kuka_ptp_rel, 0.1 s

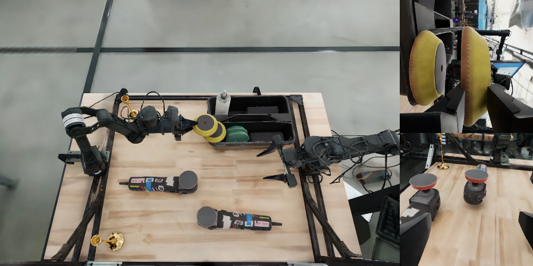R joints 10 20 16 -14 -2 -3, -45 -215 199, -18 94 -28, 98 20 4, 79. L joints 26 104 32 70 22 -89, 133 31 179, 6 -100 -2, 0 -2 100, 17. Camera -304 6 1040, 42 1 -91, 0 -100 -1

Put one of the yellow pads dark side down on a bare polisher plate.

R: PTP_REL {A1 0.48, A2 -0.58, A3 -0.77, A4 0.95, A5 0.05, A6 0.34}
R: GRIP(79.0)
L: PTP_REL {A1 0.03, A2 -0.63, A3 -0.10, A4 -0.53, A5 0.04, A6 0.00}
L: GRIP(0.0)
